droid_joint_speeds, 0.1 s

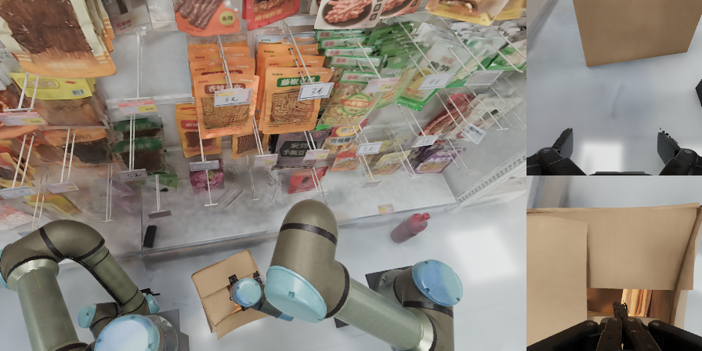R joints 152 -31 123 -189 -97 -45, 135 108 301, 16 6 -99, -94 -29 -17, 0. L joints 119 18 111 -202 -128 -55, 177 432 56, 8 -66 -75, -100 -5 -7, 88. Camera -61 162 1539, 47 -17 -86, -19 -98 9

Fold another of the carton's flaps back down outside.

[0.06, 0.22, -0.08, -0.30, -0.18, 0.03, 1.00, 0.00, 0.00, 0.00, 0.00, 0.00, 0.00, 0.00]
